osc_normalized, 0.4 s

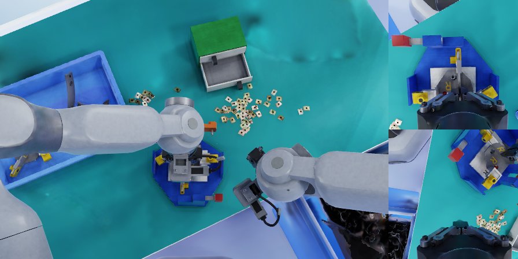R 372 -152 107, 30 4 -95, 75 61 26, 0. L 388 27 53, -1 1 -100, 3 100 1, 4. Camera 115 3 1254, 29 0 -96, -2 -100 0

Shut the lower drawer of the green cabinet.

[0.000, 0.000, 0.000, 0.000, 0.000, 0.000, 1.00, 0.001, 0.030, 0.310, 0.012, -0.019, 0.003, 1.00]
